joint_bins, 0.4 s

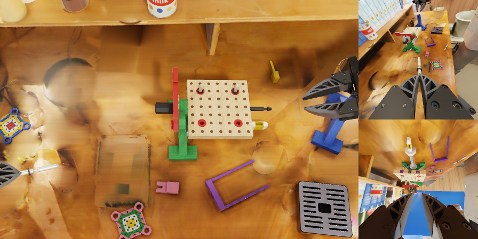R joints 47 -28 -83 -89 -96 31 -67, 380 -229 225, 4 89 -45, -100 3 -2, 21. L joints -3 31 1 -120 -44 4 -76, 249 315 243, 26 -66 -70, -96 -24 -13, 7. Camera 94 39 784, 42 -1 -91, -4 -100 0

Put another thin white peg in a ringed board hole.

128 128 128 128 128 128 128 64 127 85 80 124 133 172 121 0
